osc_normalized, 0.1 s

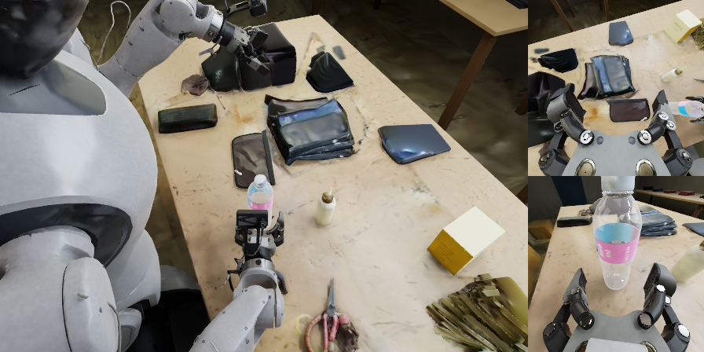R 325 36 89, 35 93 -11, 94 -35 1, 104. L 457 343 328, 80 -23 -56, -27 -96 0, 121. Camera 173 -413 831, 22 59 -78, 94 -34 0

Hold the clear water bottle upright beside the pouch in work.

[0.011, 0.030, -0.013, 0.000, 0.000, 0.000, -0.71, 0.000, 0.000, 0.000, 0.000, 0.000, 0.000, -1.00]
